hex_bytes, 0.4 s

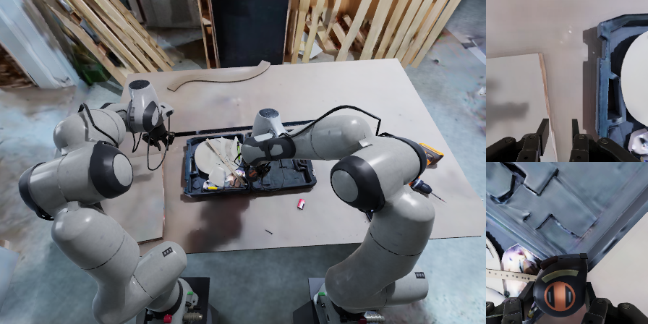R 21 1002 611, -14 98 -11, 69 2 -72, 59. L -376 934 715, -2 100 -1, 100 2 7, 30. Camera 1122, -2 83 56, 100 2 0

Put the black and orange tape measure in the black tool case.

60B32F8138C67F5BBFCA27FE8097FF800800800A85
